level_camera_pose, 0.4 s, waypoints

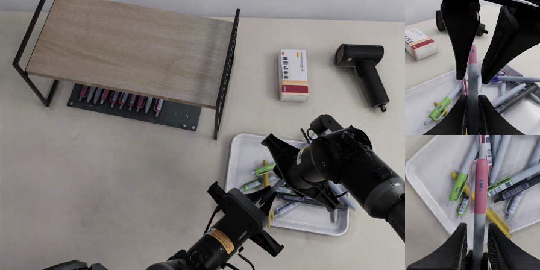R 156 748 212, -15 98 15, 70 21 -69, 19. L 122 761 181, 67 32 67, 70 0 -71, 9. Camera 877, 0 93 37, 100 0 0
R539687303485598515570521431019 L530690295567532567570500429009

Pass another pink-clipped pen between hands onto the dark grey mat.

R544682307485598514570521431020 L510695285553538576582500443000
